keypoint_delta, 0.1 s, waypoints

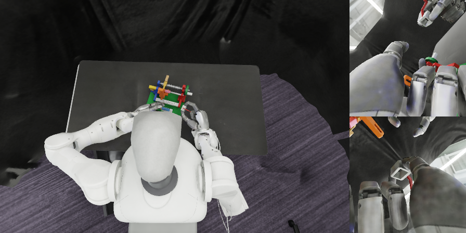R 63 1063 373, -86 4 51, -47 31 -82, 27, tips -38 -82 196, -37 -118 196, -17 -77 100, 3 -78 93, 23 -84 83. L -56 1079 391, 96 -28 5, 22 86 46, 39, tips -47 71 199, -45 119 199, -20 75 101, 1 77 96, 18 80 85. Camera 1240, 1 95 30, 100 -1 0

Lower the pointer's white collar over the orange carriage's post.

R494499499487516477513501520t500500500i500500500 L513503495501502501498494498t500500500i500499500r500500500l500500500
